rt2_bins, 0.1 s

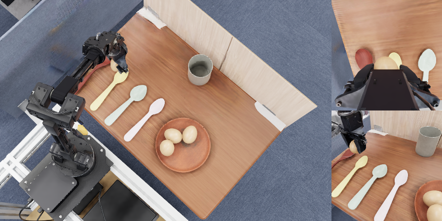R 266 106 63, -1 -1 -100, -13 -99 1, 41. Camera 51 -298 1210, 17 18 -97, 67 -74 -2

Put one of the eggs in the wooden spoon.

0 130 138 126 128 128 117 83
